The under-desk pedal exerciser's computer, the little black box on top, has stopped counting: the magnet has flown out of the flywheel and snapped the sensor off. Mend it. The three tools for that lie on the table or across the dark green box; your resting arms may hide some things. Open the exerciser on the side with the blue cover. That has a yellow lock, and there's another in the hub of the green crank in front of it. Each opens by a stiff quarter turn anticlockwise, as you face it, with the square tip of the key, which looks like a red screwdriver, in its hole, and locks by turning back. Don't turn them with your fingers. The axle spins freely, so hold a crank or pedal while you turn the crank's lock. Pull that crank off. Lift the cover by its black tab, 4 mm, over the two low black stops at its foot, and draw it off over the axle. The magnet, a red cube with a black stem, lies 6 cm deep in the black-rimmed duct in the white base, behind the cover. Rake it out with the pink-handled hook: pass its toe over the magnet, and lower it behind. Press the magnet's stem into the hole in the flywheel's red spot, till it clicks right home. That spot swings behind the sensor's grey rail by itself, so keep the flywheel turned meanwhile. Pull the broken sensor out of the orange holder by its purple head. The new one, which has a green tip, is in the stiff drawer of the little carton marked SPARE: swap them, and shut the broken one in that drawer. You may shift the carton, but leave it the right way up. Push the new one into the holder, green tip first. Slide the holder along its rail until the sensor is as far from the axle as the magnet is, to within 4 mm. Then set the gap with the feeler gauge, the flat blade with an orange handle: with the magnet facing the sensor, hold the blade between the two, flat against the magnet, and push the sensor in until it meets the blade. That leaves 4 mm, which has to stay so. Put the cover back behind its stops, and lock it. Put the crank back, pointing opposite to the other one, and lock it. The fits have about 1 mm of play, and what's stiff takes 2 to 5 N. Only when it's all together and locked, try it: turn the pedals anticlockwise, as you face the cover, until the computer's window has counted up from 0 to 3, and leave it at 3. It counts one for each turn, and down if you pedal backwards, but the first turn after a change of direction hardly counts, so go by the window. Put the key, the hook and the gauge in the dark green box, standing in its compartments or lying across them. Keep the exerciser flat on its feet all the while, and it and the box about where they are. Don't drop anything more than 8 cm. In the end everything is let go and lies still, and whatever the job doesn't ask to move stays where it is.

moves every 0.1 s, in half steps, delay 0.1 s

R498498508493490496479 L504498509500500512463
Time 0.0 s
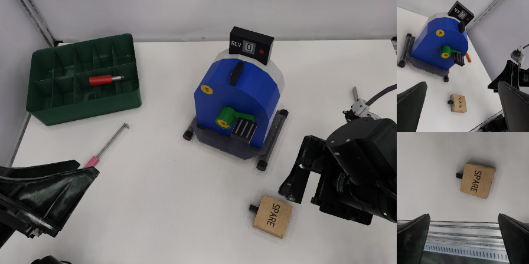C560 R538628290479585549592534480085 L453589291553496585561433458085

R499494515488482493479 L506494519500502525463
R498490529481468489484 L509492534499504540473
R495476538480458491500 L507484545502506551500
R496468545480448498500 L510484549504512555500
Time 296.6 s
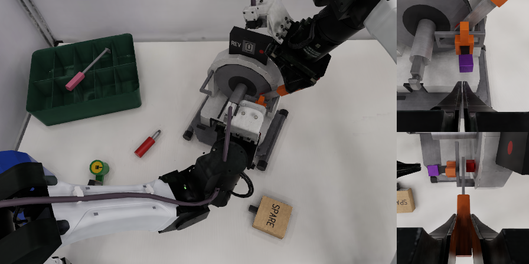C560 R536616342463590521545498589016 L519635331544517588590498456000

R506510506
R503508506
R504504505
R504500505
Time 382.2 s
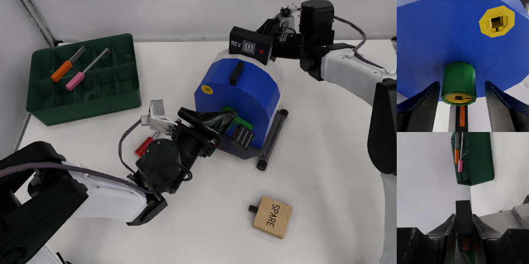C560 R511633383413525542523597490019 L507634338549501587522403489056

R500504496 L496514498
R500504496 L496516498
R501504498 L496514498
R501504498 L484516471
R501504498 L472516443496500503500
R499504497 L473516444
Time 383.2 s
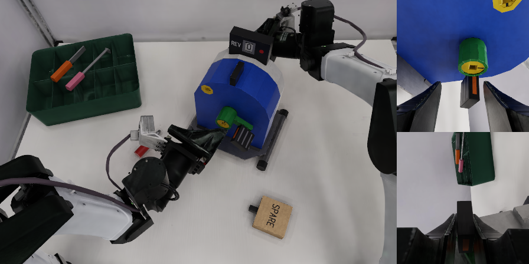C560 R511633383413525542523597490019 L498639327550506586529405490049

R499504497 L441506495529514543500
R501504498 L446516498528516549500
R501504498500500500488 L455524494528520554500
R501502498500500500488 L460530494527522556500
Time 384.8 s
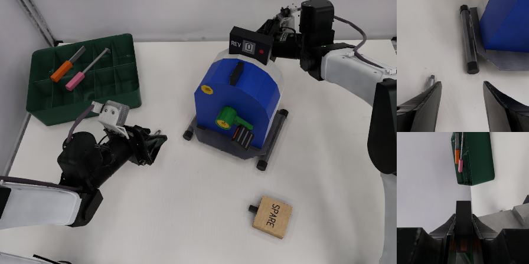C560 R511634383413526542523597489016 L464652340556521580582478448049

L481530501509518534500
L477528504510516533500
L481522506508514527500
L487520502505514523500
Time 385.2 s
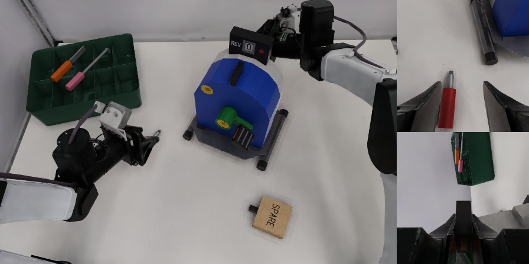C560 R511634383413526542523597489016 L460655341557525579582493443049

L488518500505514521500
L490516501504512518500
L491516500505512516500
L491516500503510515500
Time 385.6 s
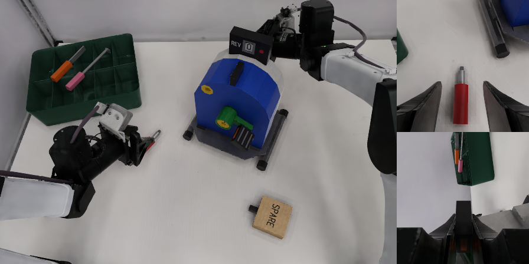C560 R511634383413526542523597489016 L457656342557527578580502441049

L494516499502510513500
L499512497500508509500
L504510497499508506500
L506506497498508504500
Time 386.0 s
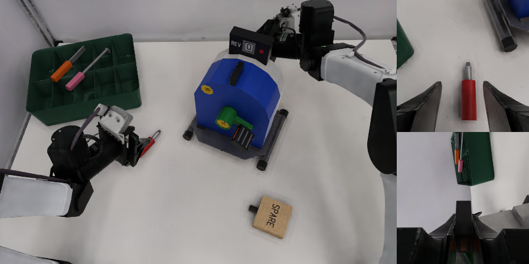C560 R511634383413526542523597489016 L455658342557528577579507440049

L506506497497506501500
L506506497497506501500
L506506497497506501500
L506506497
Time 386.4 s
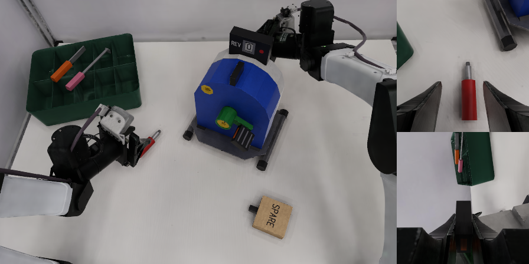C560 R511634383413526542523597489016 L456658342558529577578507438049

L504504497
L501504498
L501502498
hold
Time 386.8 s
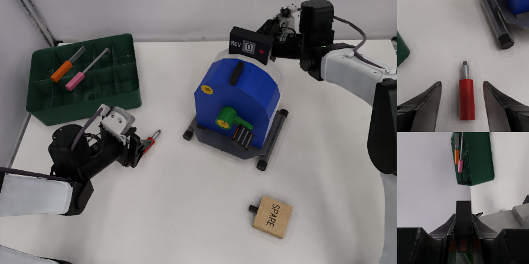C560 R511634383413526542523597489016 L456658342559530575577507437049

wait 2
L499512502496496500500
L497524501491494500500
L495536502486494501500
L493542501484492500500
L494528503488492500500
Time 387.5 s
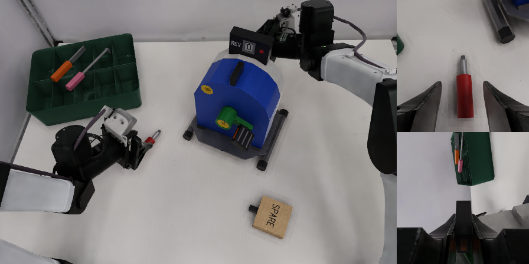C560 R511634383413526542523597489016 L456663342559534573577504436049

L494518503493492501500
L494506503496492500500
L495502504498492499500
L495502504498492499500
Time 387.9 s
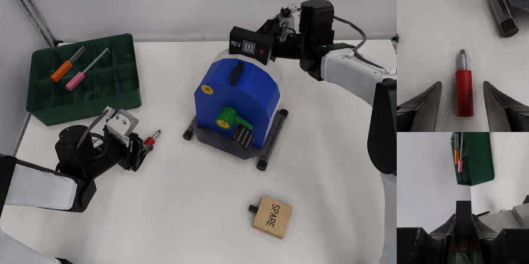C560 R511634383413526542523597489016 L456665342558536573578503437049

L496504503496492498500
L497504501496494498500
hold
L499512497496498500500
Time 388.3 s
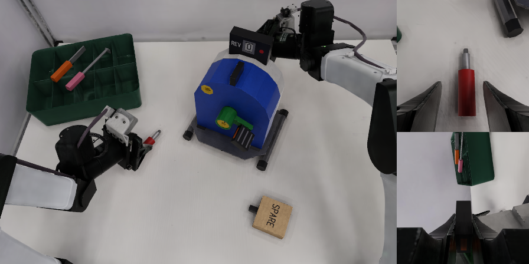C560 R511634383413526542523597489016 L455665342556537574579502439049

L501524494493498501500
L500532491490500501500
L501534489488500500500
L499520493493500501500
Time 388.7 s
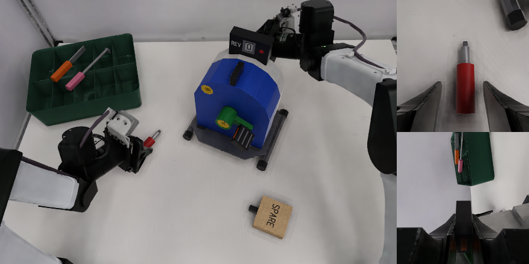C560 R511634383413526542523597489016 L455670341555541573580500440049

L502510496
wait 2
L501502498
L501502498
L501502498498500499460
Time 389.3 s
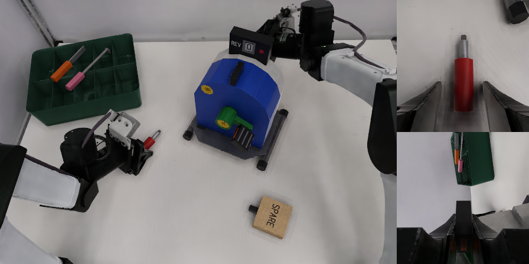C560 R511634383413526542523597489016 L455671340555542572580499440049

L503502499498500499460
L503500499500500500463
L501500498500500500480
L500500500500500500480
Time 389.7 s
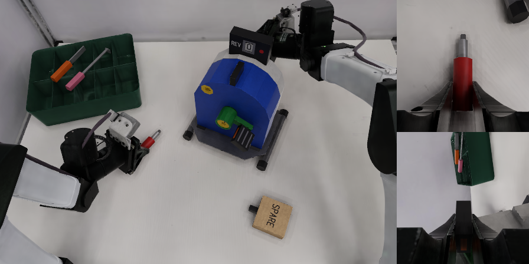C560 R511634383413526542523597489016 L455672340555543572580499440022

L500500500500500500480
L502464508509500496490
L505428516520498493490
L517412511515496476490
L527402505509494464490
L535422490493496455490
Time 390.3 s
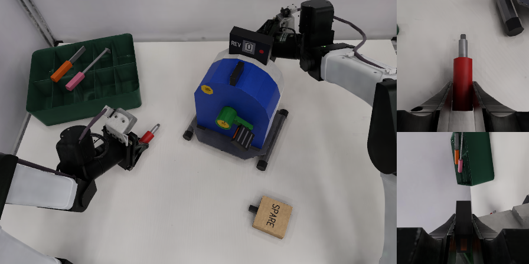C560 R511634383413526542523597489016 L456663342556535575581496442022

L541442479482498449490
L544450469477500446490
L547452464472500446490
L547448460471502445490
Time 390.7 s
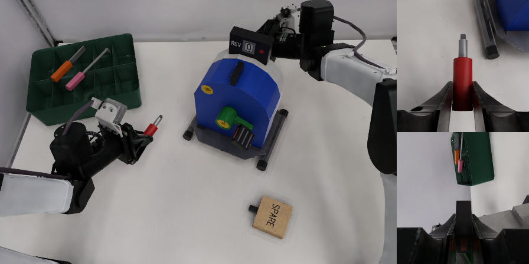C560 R511634383413526542523597489016 L460656341560529575580473447022

L545446456471502445490
L542450452469502444490
L541456450466502445490
L541454450464504446490
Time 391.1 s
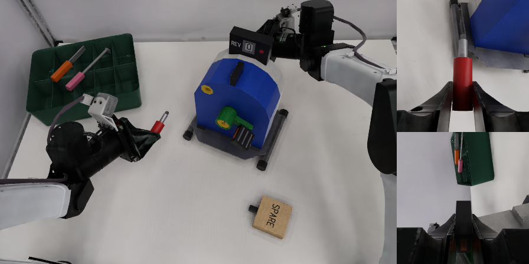C560 R511634383413526542523597489016 L466649337565522573571448453022

L539448453466504445490
L537444454466504445490
L537446454465506447490
L537446454465506447490
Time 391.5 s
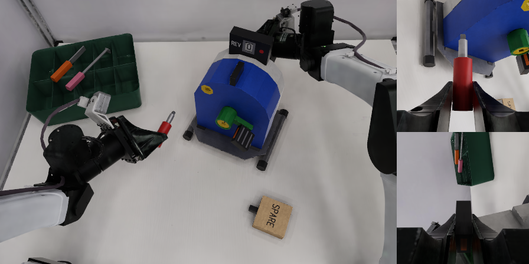C560 R511634383413526542523597489016 L471642332569517570555425464022

L535442457465506447490
L534442459464506449490
L534440464466506450490
L534440471466506450490
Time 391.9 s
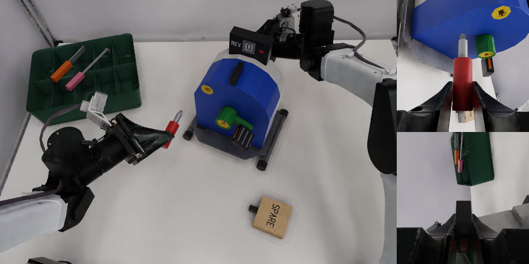C560 R511634383413526542523597489016 L476634328573511567535409477022

L533440477463506450490
L535440494467504452490
L540434510471502452490
L533440523483500461490
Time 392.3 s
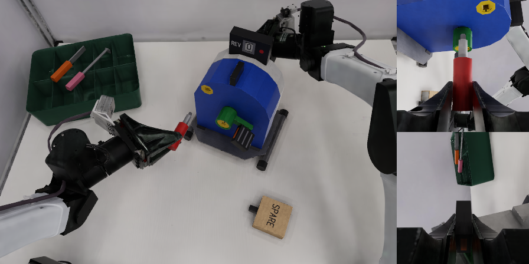C560 R511634383413526542523597489016 L482629325577509563514401496022

L524454527491498470490
L512464525497496480490
L509466521504496484490
L511466522508496486490
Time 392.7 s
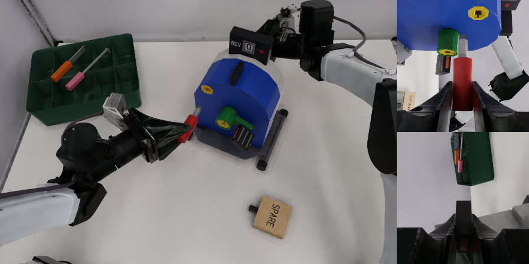C560 R511634383413526542523597489016 L486627328578507562504400506022

L510468519508498489490
L507472515509498491490
L501470510511498492490
L501472507512498495490
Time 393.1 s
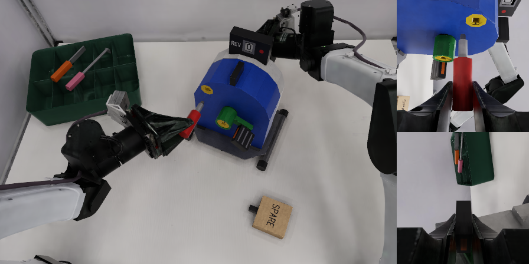C560 R511634383413526542523597489016 L487627330578505563501400507022

L500476504511498497490
L500478504511498497490
L500478504511498497490
L500478504509498496490
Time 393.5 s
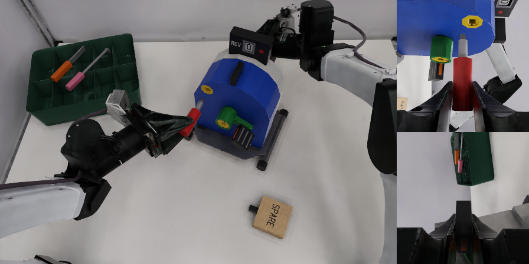C560 R511634383413526542523597489016 L487626330578503563500400505022

L501484503508500498490
L502490501
L500496500
hold
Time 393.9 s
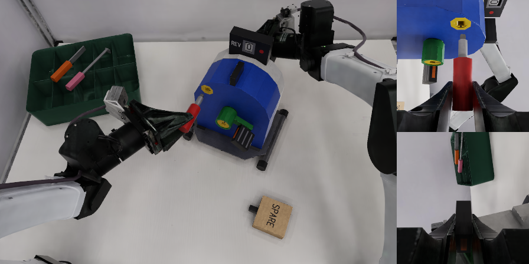C560 R511634383413526542523597489016 L487623331577500563498400501022

hold
L500504500
L500504500
L501504498
L500504500
L500504500
L500504500
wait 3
L502502505
L504502509499498502490
L507502513
L508500514
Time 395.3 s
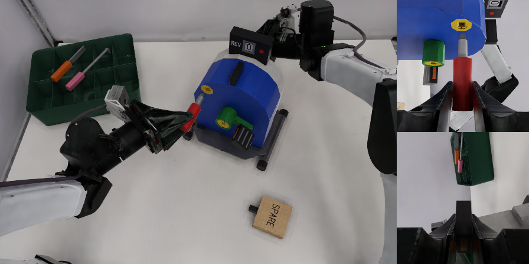C560 R511634383413526542523597489016 L488623332577500563499400501022

L508502511
L504504509496498503490
L502504505
L500506504
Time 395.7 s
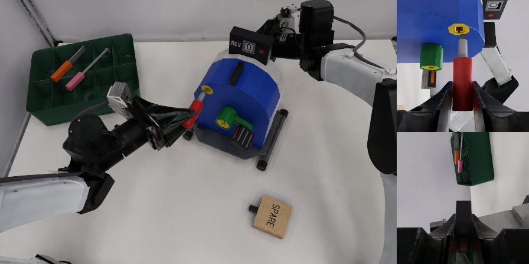C560 R511634383413526542523597489016 L489623333577500563499400501022

L501506503
L501504503
L501504503
L501502503
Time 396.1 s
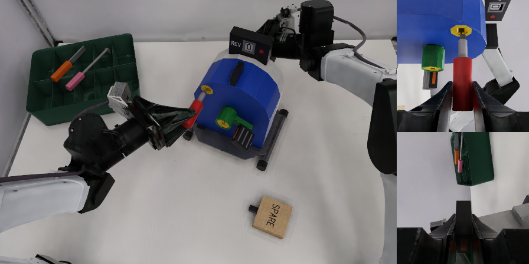C560 R511634383413526542523597489016 L489624333577501564500400502022

L501500503
hold
L501498503
L501500503
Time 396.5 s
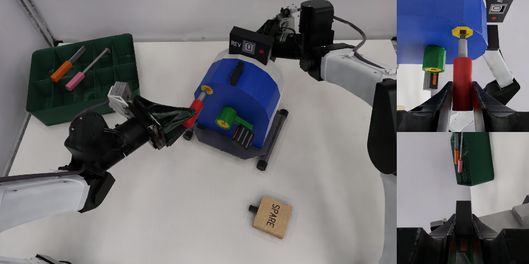C560 R511634383413526542523597489016 L489624334577502564500400503022

L501500503
L503502504
L503502504
hold
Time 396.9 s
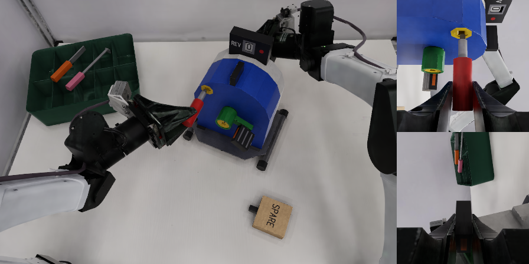C560 R511634383413526542523597489016 L489624334577502564500400503022

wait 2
L502500501
L503500504
L503500504
hold
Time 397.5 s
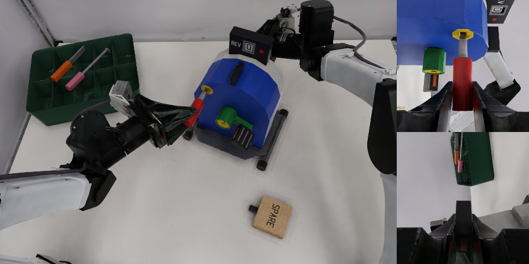C560 R511634383413526542523597489016 L489624335577502564500400503022

L502498505
L503498506
L504498509
L504496509
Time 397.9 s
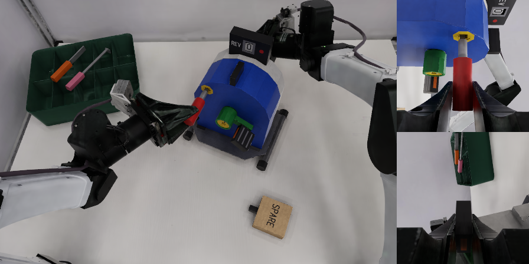C560 R511634383413526542523597489016 L490624335577502564500400503022

L503498511
L505498512
L502498508
L502498505
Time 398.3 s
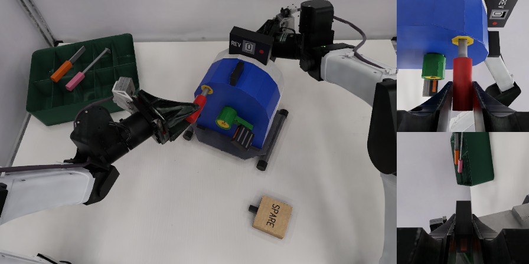C560 R511634383413526542523597489016 L491624337577502564500400503022

L500498504
L500498504
L500498504
L500498504
L500498504
L500498504
L500498504505498512490
L502498505509496521490
L500498504516496534490
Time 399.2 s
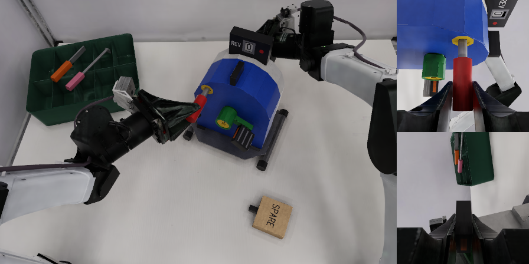C560 R511634383413526542523597489016 L491624337577503563503400501022

L499500502520496543490
L500500504521496548490
L500500504524496552490
L500500504524496552490
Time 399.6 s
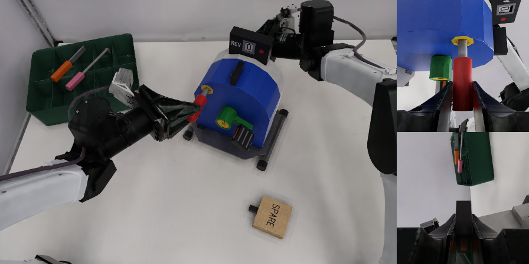C560 R511634383413526542523597489016 L491624337576512564522403492022

L500500504526496553490
L500500504526496553490
L498500504526496553490
L498500504528496554490
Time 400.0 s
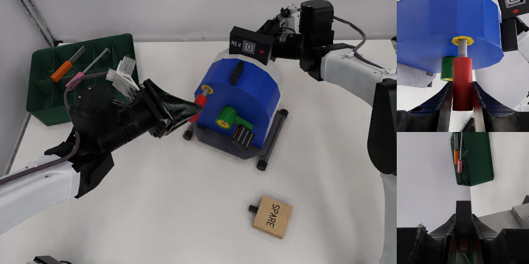C560 R511634383413526542524597489016 L491623337572523566544412481022

L498502504528496554490
L498502504528496554490
L496500503527496551490
L496500503527498551490
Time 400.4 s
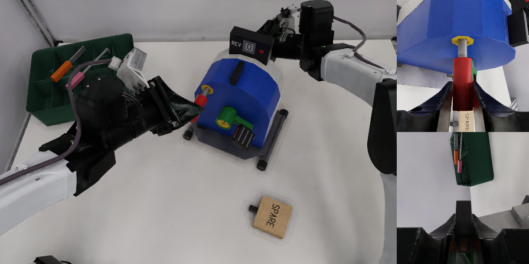C560 R511634383413526542524597489016 L491623336565531569565429472022

L498500504527498551490
L498500504527498551490
L498500504527498551490
L495500504527498551490
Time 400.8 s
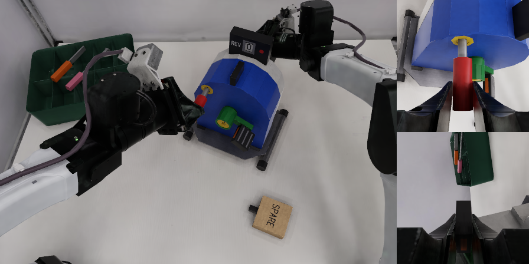C560 R511634383413526542524597489016 L492623336556538574580451465022

L494500506525498550490
L494500506525498550490
L494500506526498548490
L494498506526498548490
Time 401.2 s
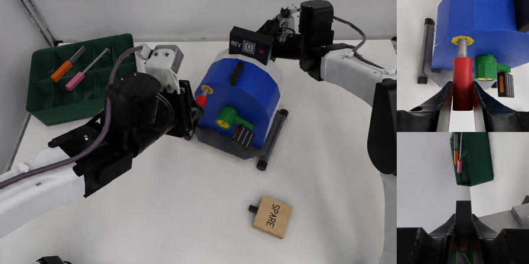C560 R511634383413526543524597489016 L492623336546542578589477460022

L495498504526498548490
L494498506525498550490
L494498506525498550490
L494498506523498545490
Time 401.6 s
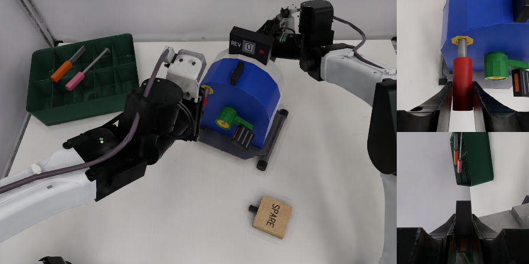C560 R511634383413526543524597489016 L492623336536542583591503458022

L495496504521498541490
L495496504515500527490
L495496504509500516490
L495496504506500510490
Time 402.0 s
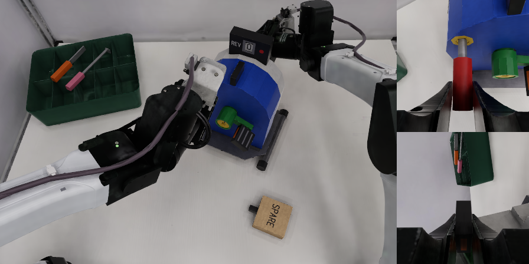C560 R511634383413526543524597489016 L492623336531541586589520459022

L495498504505500507490
L495498504500500496490
L494498506494500485490
L494498503490500476490
L496498500486502467490
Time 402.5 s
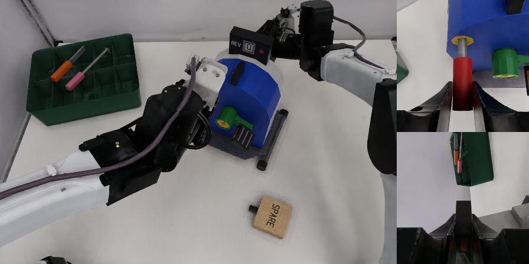C560 R511634383413526543524597489016 L492623336531541586589519458022

L489500487486500467490
L484500471489500471490
L473498444489498471490
L464494423488498468490
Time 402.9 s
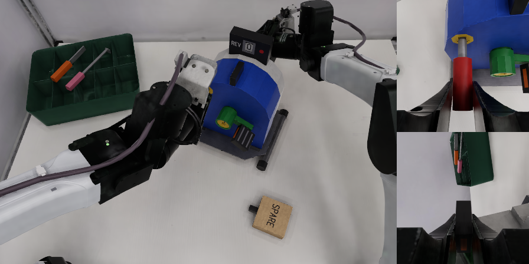C560 R511634383413526543524597489016 L490623334536542583590509457022

L460500407483498464490
L460512398478500461490
L467528411477500467490
L488548434472500464490
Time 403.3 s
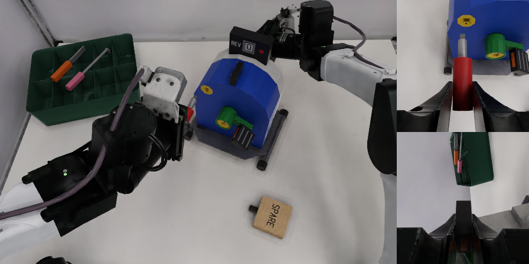C560 R511634383413526543524597489016 L484618323541536584591493458022

L509558455470500459490
L525568471467500452490
L538558477469500444490
L543538485471500436490
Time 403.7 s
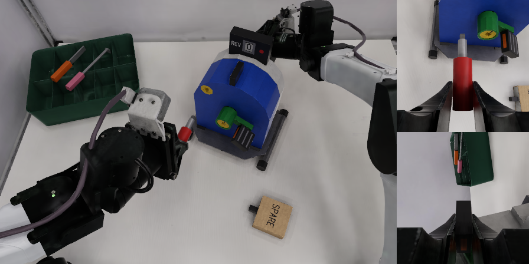C560 R511634383413526543524597489016 L485627317547540579588476460022

L542528491473498433490
L538526489471500432490
L535524485471500432490
L533518482471502432490
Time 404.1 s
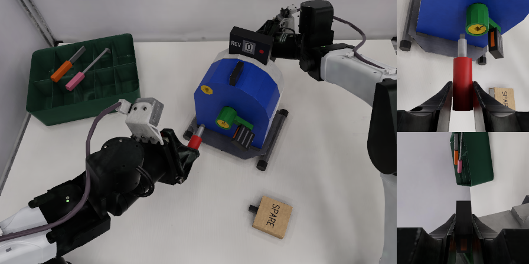C560 R511634383413526543524597489016 L489632316555535576579450466022

L529514480471504432490
L522508476470506434490
L518504471470506434490
L515498472471508436490
